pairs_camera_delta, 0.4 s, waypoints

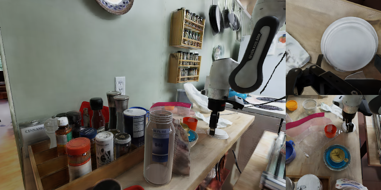R 346 180 679, -1 98 21, -55 17 -82, 87. Camera 315, 2 -98 -20

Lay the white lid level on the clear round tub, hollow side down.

position x=-1 y=+6 z=+2 rotation rx=-0.2 ry=+0.2 rz=+0.1 grip=+1
